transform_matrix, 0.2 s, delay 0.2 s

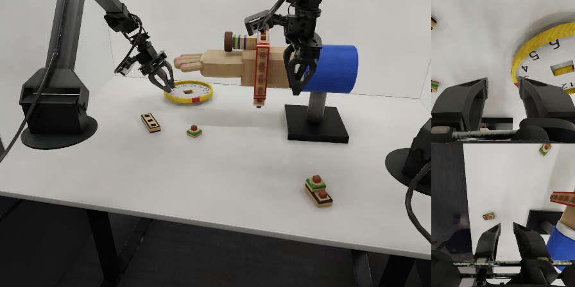R 228 -99 221, 0 5 -100, 99 15 1, 27. L 515 278 75, 0 -50 -87, 100 3 -2, 35. Camera -451 -73 476, 84 17 -52, 20 -98 0
right matrix: -0.147 0.989 0.004 0.228 0.988 0.147 0.046 -0.099 0.045 0.010 -0.999 0.221; gripper: 0.027
left matrix: -0.038 0.999 0.001 0.515 0.865 0.033 -0.500 0.278 -0.500 -0.018 -0.866 0.075; gripper: 0.035

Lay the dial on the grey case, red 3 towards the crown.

right matrix: -0.174 0.985 0.020 0.226 0.984 0.173 0.038 -0.097 0.034 0.026 -0.999 0.219; gripper: 0.029
left matrix: -0.027 0.999 0.022 0.527 0.866 0.034 -0.500 0.266 -0.500 0.005 -0.866 0.076; gripper: 0.034
